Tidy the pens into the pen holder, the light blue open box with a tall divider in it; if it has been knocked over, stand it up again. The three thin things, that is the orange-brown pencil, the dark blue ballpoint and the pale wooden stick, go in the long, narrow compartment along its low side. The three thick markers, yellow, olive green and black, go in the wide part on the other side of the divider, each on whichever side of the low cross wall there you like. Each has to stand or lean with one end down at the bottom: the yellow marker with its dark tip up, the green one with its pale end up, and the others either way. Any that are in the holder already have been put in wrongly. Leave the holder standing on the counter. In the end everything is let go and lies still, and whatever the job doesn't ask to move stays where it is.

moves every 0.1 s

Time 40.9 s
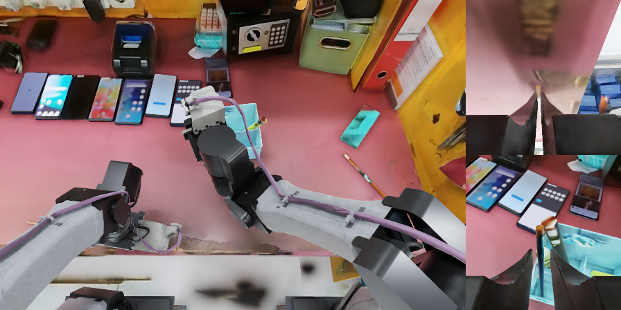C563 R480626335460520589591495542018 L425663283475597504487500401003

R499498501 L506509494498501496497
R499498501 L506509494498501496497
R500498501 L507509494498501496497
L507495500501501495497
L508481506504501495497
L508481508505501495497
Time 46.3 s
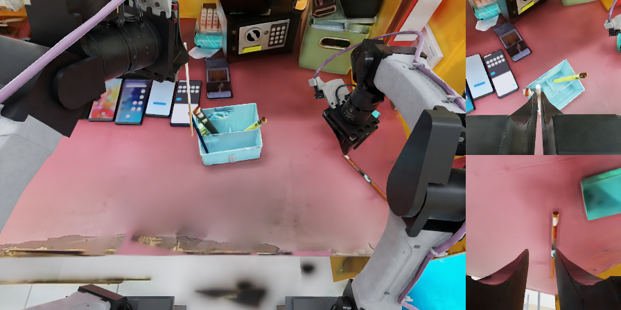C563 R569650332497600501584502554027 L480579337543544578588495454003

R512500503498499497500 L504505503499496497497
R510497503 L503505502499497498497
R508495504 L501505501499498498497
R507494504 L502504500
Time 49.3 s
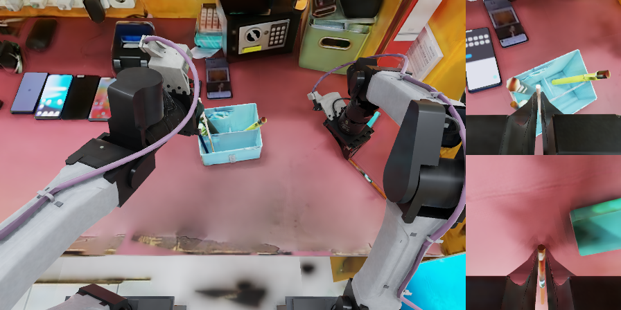C563 R573664334500600502583499555007 L482614338538537585593483466003

R498506492498500501494 L500497501
R498506492497500501494
R498493496499500501494
R499480500501500501494
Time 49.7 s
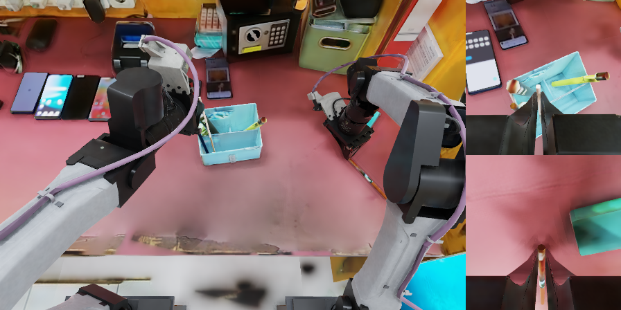C563 R573664334500600501583499555007 L482613338538536585593483466003

R498466498505501502494 L500499499500500500514
R498453499510502504494 L500499499500500500513
R498444501514502505494 L500499500500500500509
R492440497516502507494 L500499500
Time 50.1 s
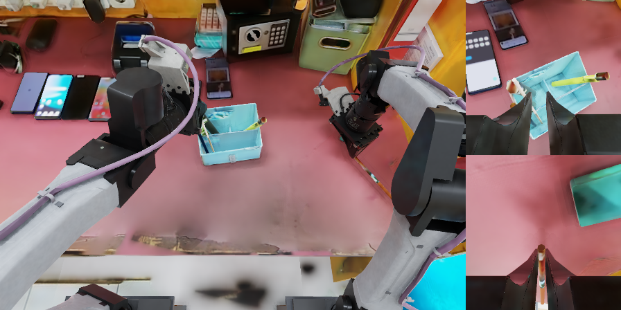C563 R573654332498600506584499554007 L482613338538536585593483466015

R486445493516502509494 L500499499
R482449489515501510494
R474443485518502512494 L496480504502500499500
R468436483520502514494 L493462509505499498500
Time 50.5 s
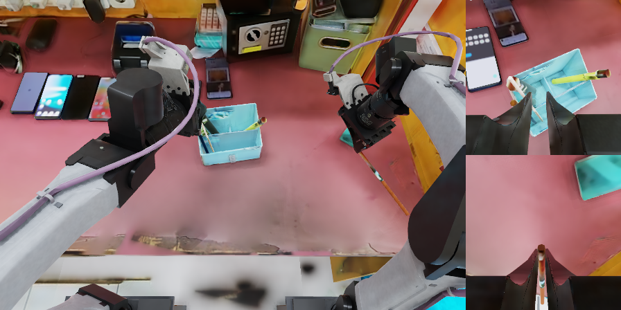C563 R569639327491598520585497553007 L482614338537538585593483467015

R461431482522503515494 L490440514507499498500
R456431482522503516494 L487425518508499497500
R456442483518502516494 L484437506507500498500
R455452486514501515494 L483455494506501499500
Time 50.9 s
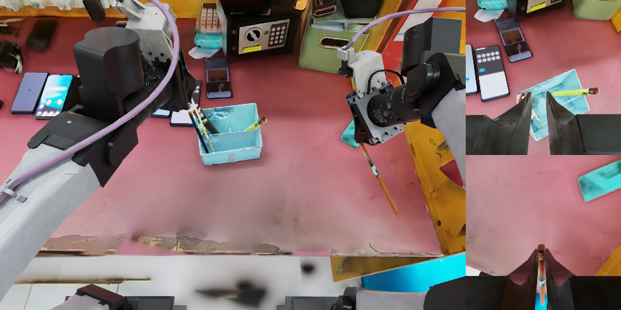C563 R560619323481589542586495550007 L478597340536535587593482469015

R457459487511501514494 L482471484503502501500
R466470489507501511494 L487476489503502501500
R466469491508501511494 L491478493503502501500
R464465492509501511494 L493481494503502501500
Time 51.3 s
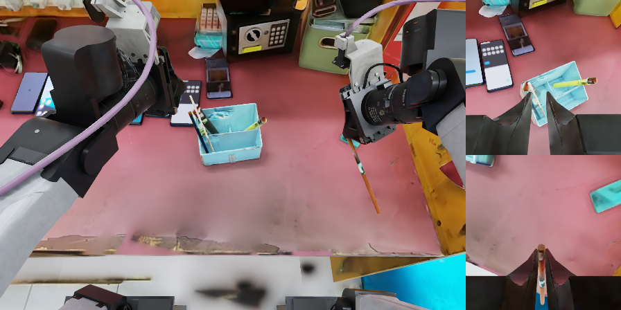C563 R551612321474584548587499549007 L474594335536536586593482468015

R459459493512501512494 L491484493502502501500
R467463495511501510494 L493483496503502501500
R467461500512503511494 L495485499503502500500
R465460505512504512494 L498487501503502501500
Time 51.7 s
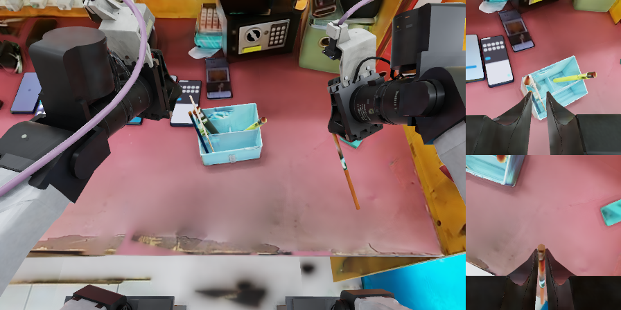C563 R542606321468577555587501549007 L473594333537537585593482468015

R461455508514505513494 L497488501
R471458505512506511494 L497488502502502501500
R472456508514506511494 L498487502503502501500
R470455512516506511494 L498486503504501500500
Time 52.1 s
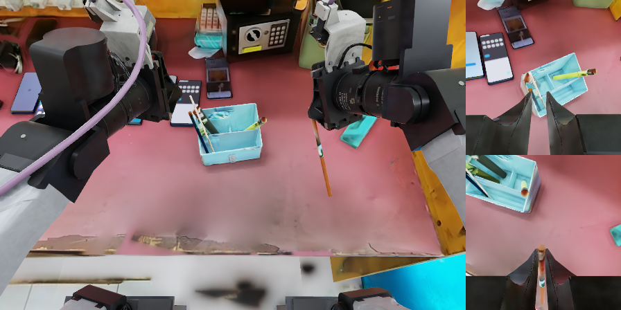C563 R532599326463568564588504547007 L473595332537539584593482468015

R468456513516506511494 L498486504504501500500
R474461508513506510494 L497486504504501500500
R479465507512506509494 L498487503503501500500
R482469507511505509494 L499492502
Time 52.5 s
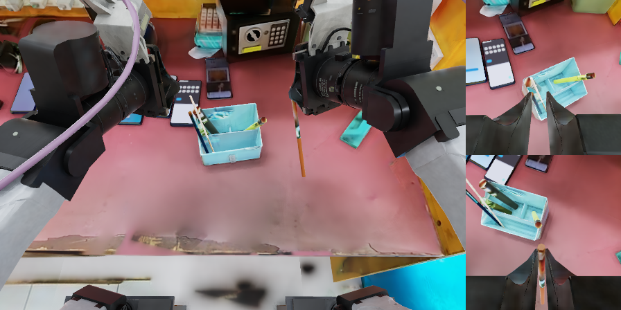C563 R523593331461557572589505544007 L472591333538536585593483466015

R484473506510504508494 L500497501
R486479503508503507494
R488484501506503506494 L499502500
R489488499504502505494 L500502501
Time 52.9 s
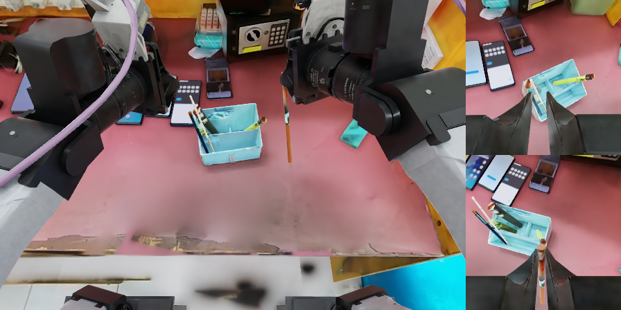C563 R520588334460549577590506543007 L472590333538536585592483466015

R490489499504502505494 L500502501
R489489500504502505494
R489490500504501504494 L500502501
R490491499503501504494 L500503501
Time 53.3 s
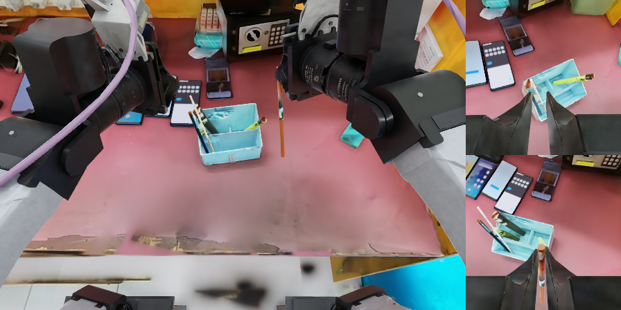C563 R517586336459545580590507542007 L472590333538536585592483466015

R493493498502501503494 L500502501
R495495497501501503494 L500502501
R495495497 L500502500
R495495496
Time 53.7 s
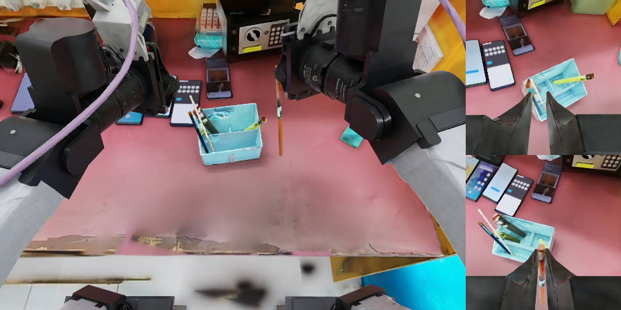C563 R517586336459544580591507542007 L472591333538536585592483466015

R495494496
R496495496
R498494497
R500495497
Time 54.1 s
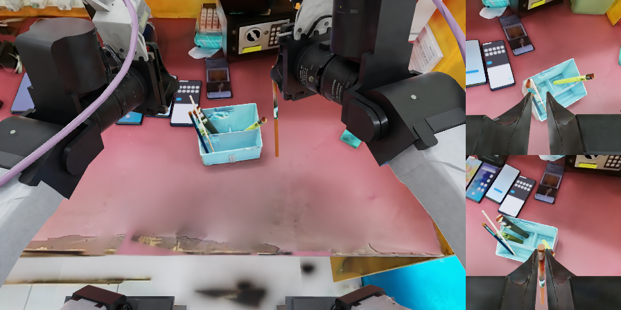C563 R516586335459544580591509541007 L472591333538536585592483466015

R501495498
R500495498
R500496499
R500497499
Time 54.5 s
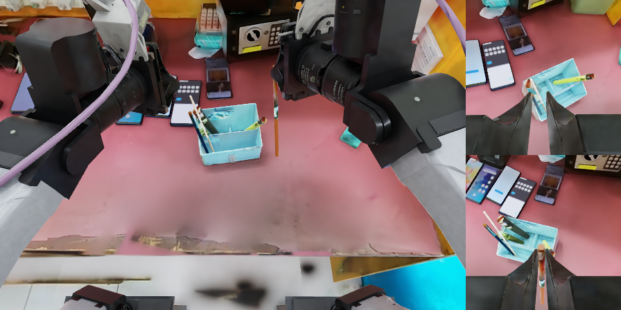C563 R516585335459543580591509541007 L472591333538536585592483466015

hold
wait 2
R494513501501500501494
R488526502502500502494
R488535500
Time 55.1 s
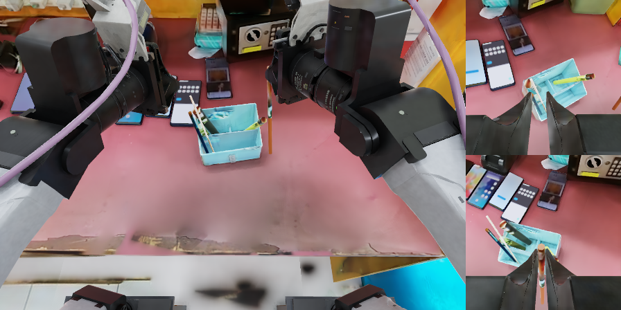C563 R513589336457539582590509543007 L472591333538536585592483466015

R486536508504502504494
R483530516510504508494
R488521514511505509494
R496515510509506508494
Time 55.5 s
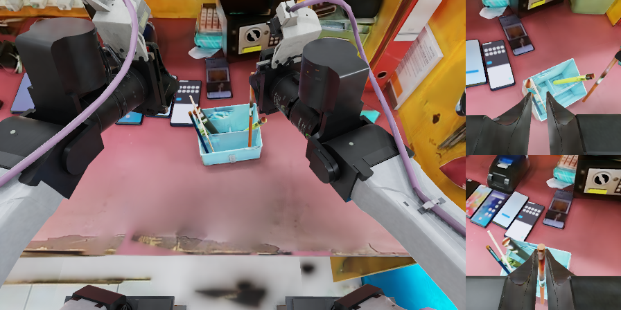C563 R507594340456521587590511543007 L472591333538536585592483466015

R501514508506505505494
R503520504502504503494
R503530501
R502536500496501499494
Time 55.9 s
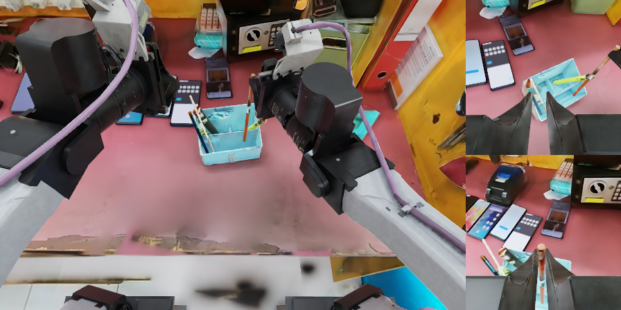C563 R508598341458513590591512540007 L472591333538536585592483466015

R502543499495501498494
R501547500495500498494
R501550500495500498494
R501550500495500498494
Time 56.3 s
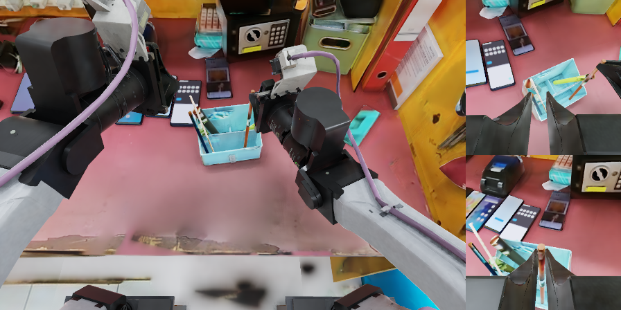C563 R508607341458513590591513540007 L472591333538536585592483466015

R501539501496500499494
R501531501497500499494
R500519502498500500494
R500513502499500500494
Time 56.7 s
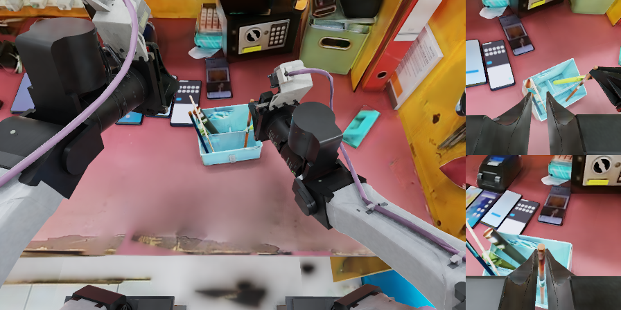C563 R508614341458512590591513540007 L472591333538536585592483466015

R500511503
R500513502497500499494
R500515502496500498494
R500514501496500498494
R501514501496500498514
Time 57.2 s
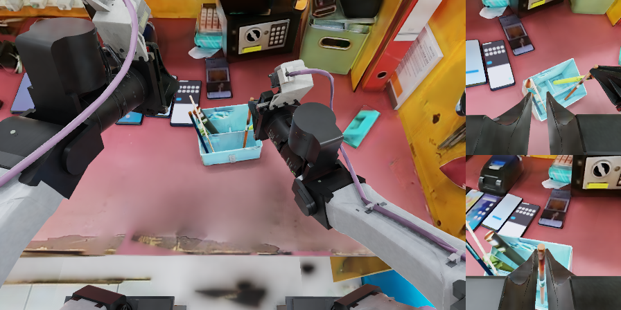C563 R508613341458511590591513540008 L472591333538536585592483466015

R501514501496500498513
R501512501497500499510
R501508501
R501504500
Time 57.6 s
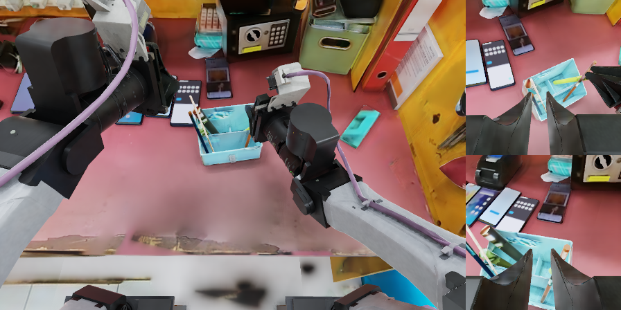C563 R508617341458514590591513540019 L472591333538536585592483466015

hold
hold
hold
R502480504503500501500
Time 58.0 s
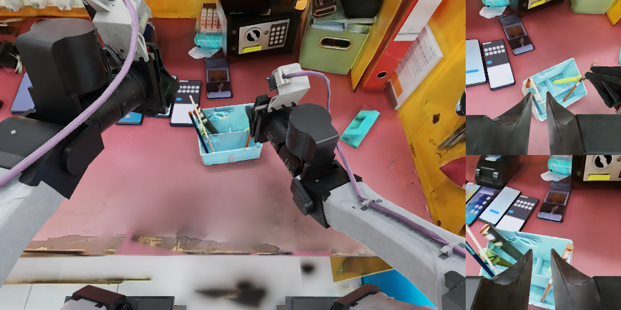C563 R508617341458514590591513540019 L472591333538536585592483466015

R505460508505501502500
R508439513507501503500
R509413517511501504500
R506424513511500505500
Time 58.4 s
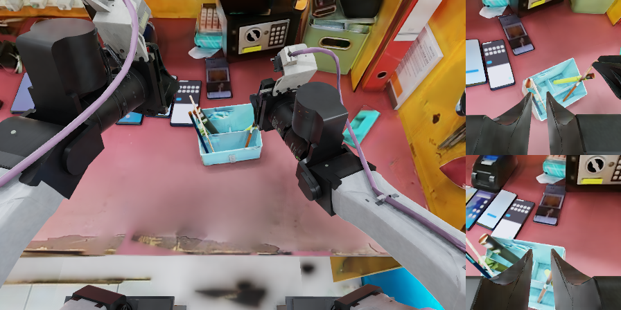C563 R510608344460516590592513538019 L472591333538536585592483466015

R508444500509499503500
R511467490504499501500
R512472487503499501500
R511469488505499501500
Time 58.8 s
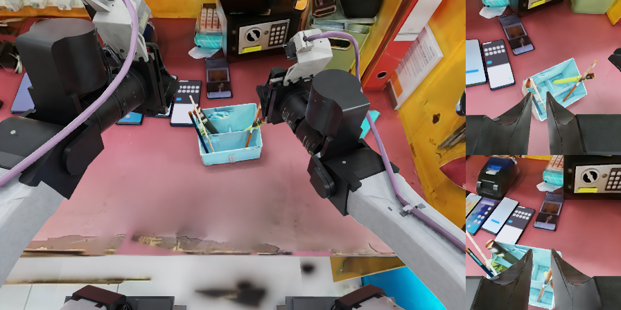C563 R513602341460516590591514538019 L472591333538536585592483466015

R509473489504499501500
R508478491504499501500
R507479493504499500500
R507481493503499500500
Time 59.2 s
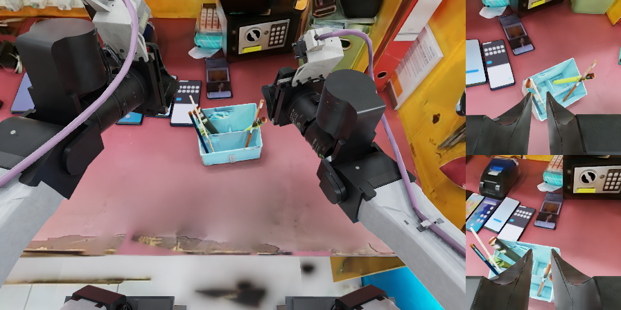C563 R515599339459516590591514539019 L472591333538536585592483466015

R508482492
R508480493504499500500
R506480495504499500500
R503483497504499500500
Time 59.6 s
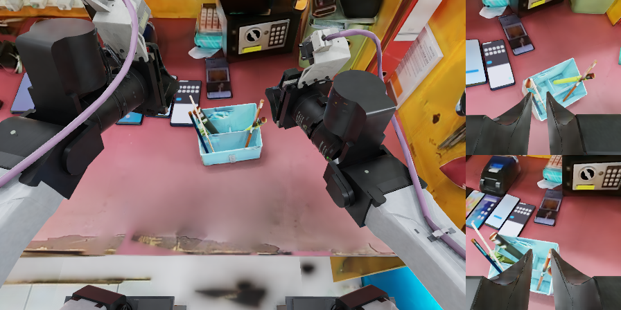C563 R516599337459517590591514539019 L472591333538536585592483466015

R502484498504499500500
R502483499505500500500
R503483499505500500500
R503483499504500500500
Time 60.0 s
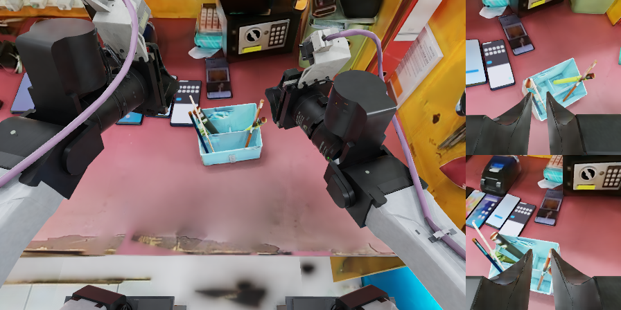C563 R517598336459517589591514539019 L472591333538536585592483466015

R503485499504500500500
R502487501504500500500
R500489501503500500500
R500491501
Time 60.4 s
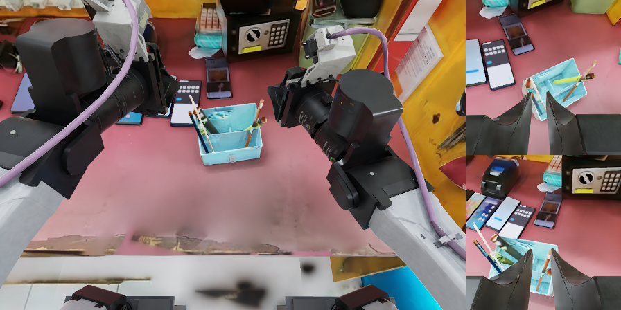C563 R517596336459515590591514539019 L472591333538536585592483466015

R500493501
R500497501
hold
hold
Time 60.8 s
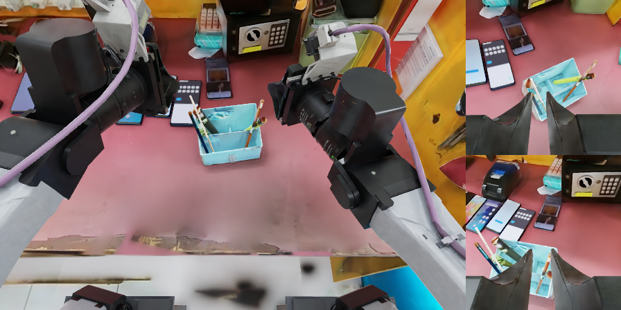C563 R517595336459514590591513540019 L472591333538536585592483466015

hold
hold
hold
hold
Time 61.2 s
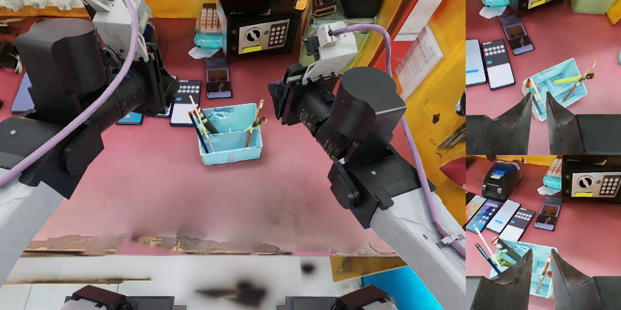C563 R517595336459514590591513540019 L472591333538536585592483466015

hold
hold
hold
hold
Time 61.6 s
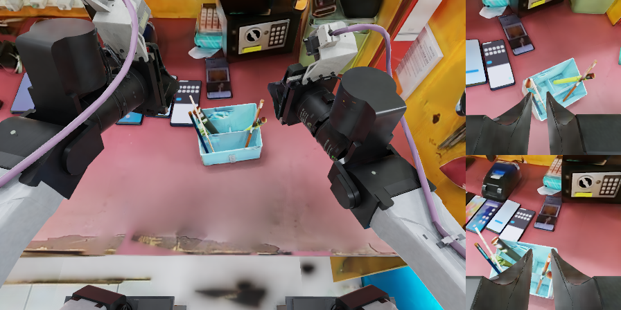C563 R517595336459514590591513540019 L472591333538536585592483466015

hold
hold
hold
hold
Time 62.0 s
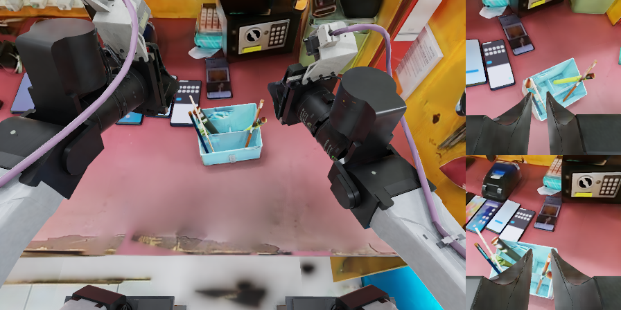C563 R517595336459514590591513540019 L472591333538536585592483466015

done
